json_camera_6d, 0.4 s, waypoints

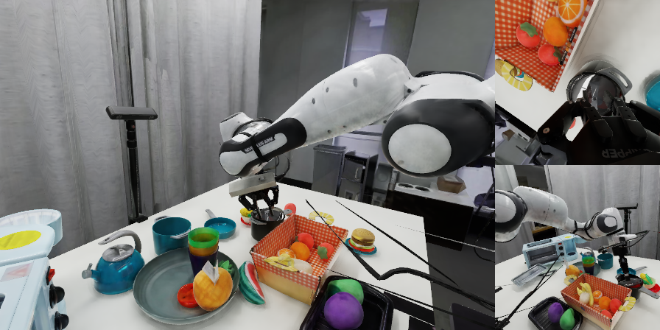R 61 162 848, 31 87 39, -95 26 18, 37. Camera 472, 5 -96 -26
{"arm": {"position": [0.061, 0.162, 0.848], "rotation": [-0.057, 0.428, -0.902, -0.947, 0.262, 0.184], "gripper": 0.037}}

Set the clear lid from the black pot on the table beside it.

{"arm": {"position": [0.063, 0.159, 0.854], "rotation": [-0.036, 0.452, -0.891, -0.946, 0.272, 0.176], "gripper": 0.037}}
